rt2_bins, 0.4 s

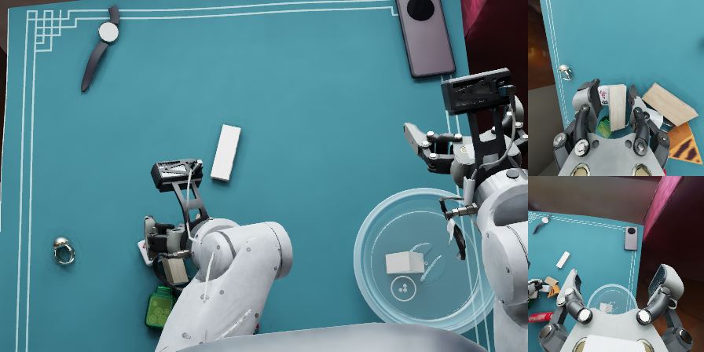R 461 -251 284, 82 10 -56, 14 -99 3, 121. L 383 147 28, 30 52 -80, 19 -86 -48, 45. Camera 185 6 1092, 25 -2 -97, -7 -100 0

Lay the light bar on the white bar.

0 128 128 128 128 128 128 0 128 128 128 128 128 128 158
